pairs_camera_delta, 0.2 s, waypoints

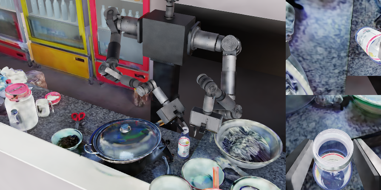R 225 179 1770, 58 80 -14, -70 40 -59, 34. L 309 216 1676, -3 83 56, -89 -28 37, 80. Camera 1381, 0 -83 -56

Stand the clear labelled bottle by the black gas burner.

R: position x=-1 y=+11 z=+7 rotation rx=-0.1 ry=-0.3 rz=+0.2 grip=-14 | L: position x=+0 y=+0 z=+0 rotation rx=+0.0 ry=+0.1 rz=+0.1
